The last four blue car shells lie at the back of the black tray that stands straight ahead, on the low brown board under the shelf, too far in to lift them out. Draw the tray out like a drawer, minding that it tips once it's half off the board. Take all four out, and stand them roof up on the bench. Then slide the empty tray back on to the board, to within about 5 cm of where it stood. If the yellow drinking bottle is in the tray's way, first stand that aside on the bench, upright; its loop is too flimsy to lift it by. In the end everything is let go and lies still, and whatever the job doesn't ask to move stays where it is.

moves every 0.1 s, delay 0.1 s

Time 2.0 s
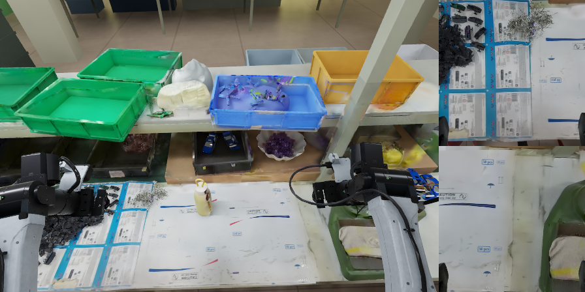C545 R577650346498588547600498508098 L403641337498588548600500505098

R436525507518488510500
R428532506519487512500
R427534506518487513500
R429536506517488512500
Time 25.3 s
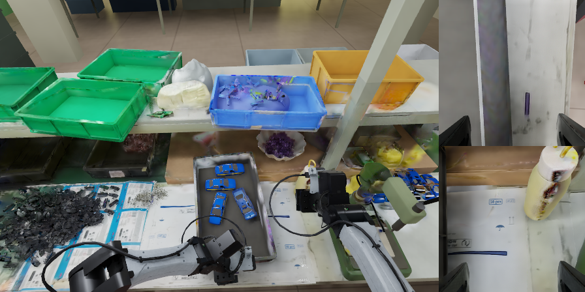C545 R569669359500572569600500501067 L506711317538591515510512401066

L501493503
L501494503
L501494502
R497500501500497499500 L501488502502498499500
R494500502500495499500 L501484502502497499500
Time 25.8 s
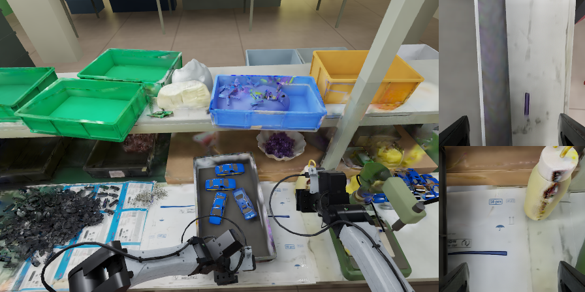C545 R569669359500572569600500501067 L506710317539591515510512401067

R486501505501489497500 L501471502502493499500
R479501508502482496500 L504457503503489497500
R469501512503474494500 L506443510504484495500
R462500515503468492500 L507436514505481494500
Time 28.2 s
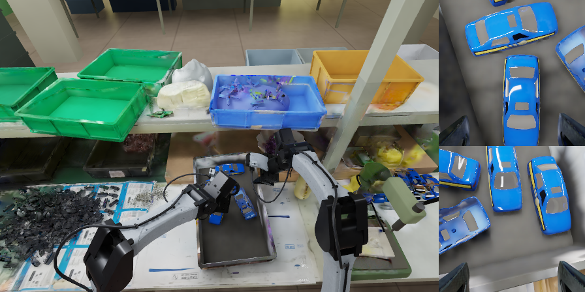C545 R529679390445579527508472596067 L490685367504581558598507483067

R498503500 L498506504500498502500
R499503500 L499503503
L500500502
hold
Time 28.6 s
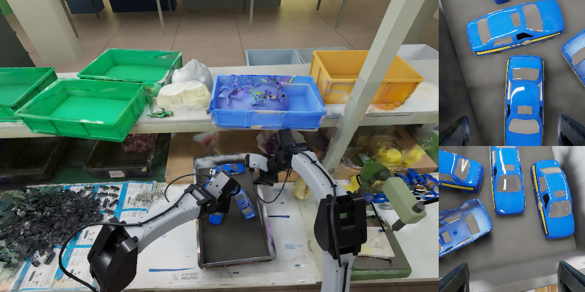C545 R528680390443578526505472596067 L490686368502581558598509485067

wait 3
L501504501
L502508502
L505519505
L507527508
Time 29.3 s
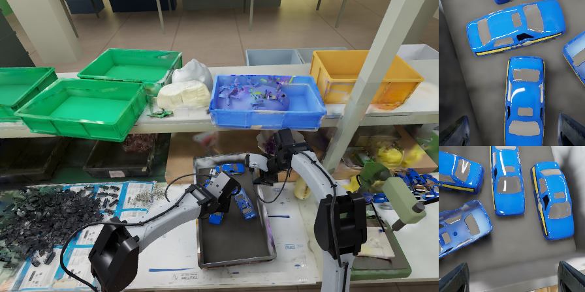C545 R528680390443578526505472596067 L491687369502581559598509485067

L505535507
L502539504
L498538501498501503500
L496536499498501503500
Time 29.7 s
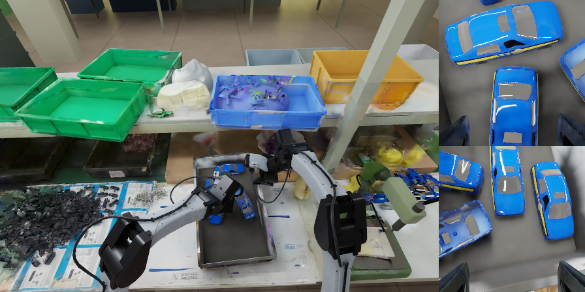C545 R528680390443578526505472596067 L494697373503580560599508485067

L495531498498501503500
L494527497498501503500
L495521496498501503500
L495518496498501503500
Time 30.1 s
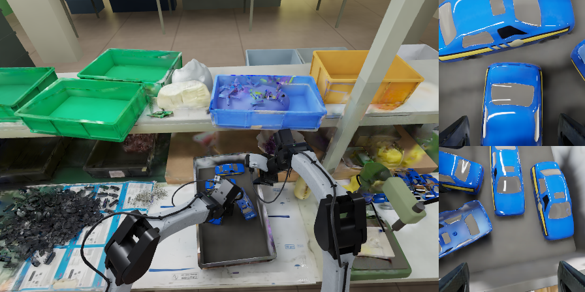C545 R528680390443578526505472596067 L494703374502580560599508486067

L495514496498501502500
L495512496498501502500
L495511495498501502500
L495510495498502502500
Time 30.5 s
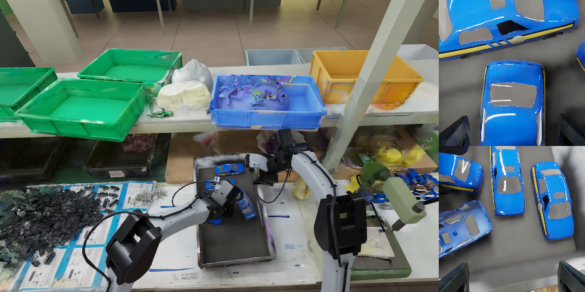C545 R528680390443578526505472596067 L494704374502580560599508486067

L496510495498502502500
L496510495498502502500
L498507496
L499504497
L500502499
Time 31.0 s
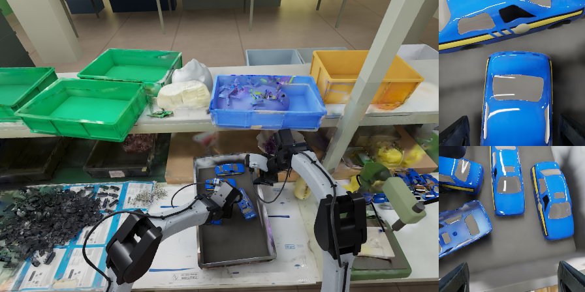C545 R528680390443578526505472596067 L493706373501581559598510485067

hold
hold
hold
hold
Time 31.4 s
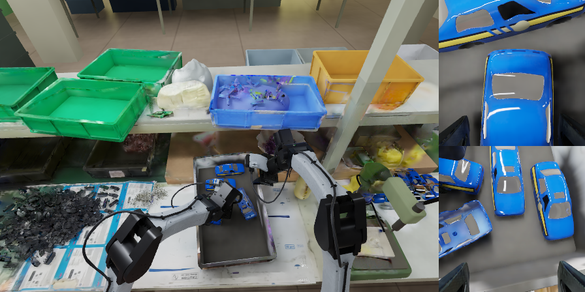C545 R528680390443578526505472596067 L492707373502581558598510484067

L500500500500500500460
L500500500500500500460
L500500500500500500460
L500499500500500500460
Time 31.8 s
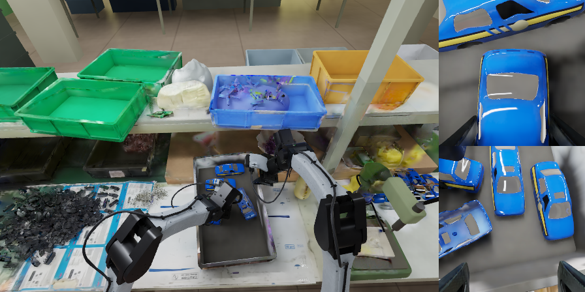C545 R528680390443578526505472596067 L493707373502581558598509484051

L500500500500500500460
L500494499
L500488498
L500472495
L501454493
L497433491503499498490
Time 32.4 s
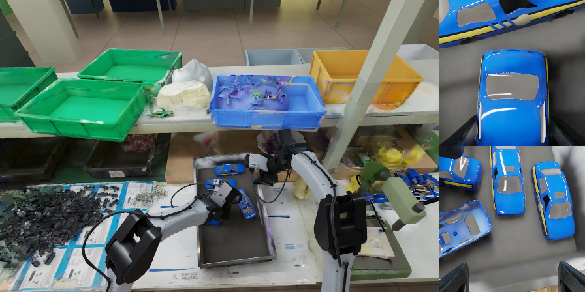C545 R528680390443578526505472596067 L490706370498584554598514483051

L495413493506499494490
R497500500 L478414493507497492490
R495501500 L461425492507495491490
R488503501 L440454488503494492490
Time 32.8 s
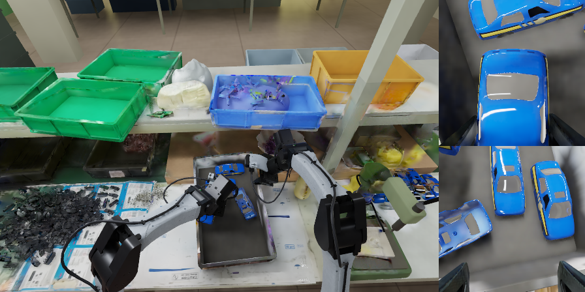C545 R528680390443578526505472596067 L483686366499583555598511485051

R481505500 L424481484499493496490
R469508499 L421494482497495497490
R463512499497500500500 L425495482498497496490
R458518501496500500500 L427492483498498496490
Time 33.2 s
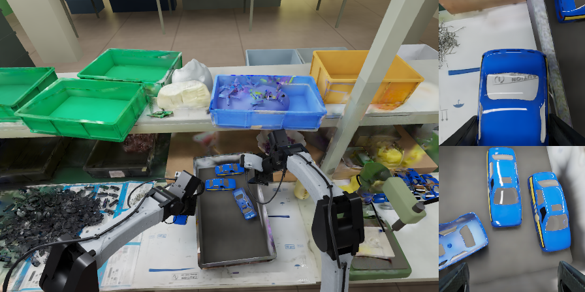C545 R520679391442577528504469595067 L455685360495586551600508496051

R457524504495501499500 L428492483499498496490
R458524509496502499500 L429494483499499496490
R460519513 L429496483498500497490
R464515515 L436503485499501497490
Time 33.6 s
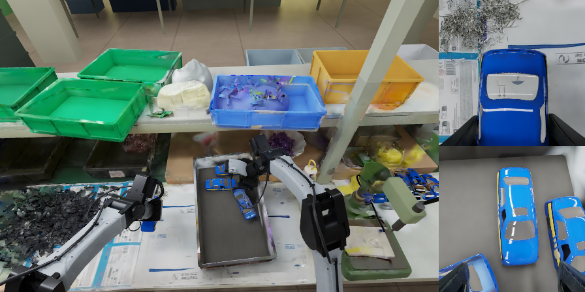C545 R507688391443579523502473596067 L426686354493588547600505506051

R468515515 L443510485498502497490
R473518514499502500500 L461526488499504497490
R477521513 L477536494501506498490
R483521512 L493541496501507498490
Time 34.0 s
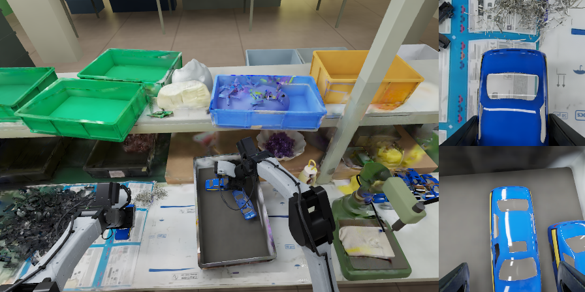C545 R499694394443579523503474597067 L408695351492589545599504509051

R487520510 L501543496500506498490
R490517509 L504539497499504498490
R491517507 L504534497499503499490
R492517505 L503526500
